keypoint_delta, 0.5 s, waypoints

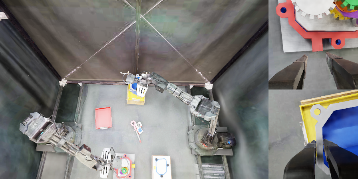R 32 932 444, -35 93 7, 20 0 98, 8. L -118 1066 15, 38 93 -1, -4 1 -100, 24. Camera 1135, 1 90 44, 100 -1 0

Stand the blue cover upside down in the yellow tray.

R500501507498498507495498491 L503501500500499505500499496
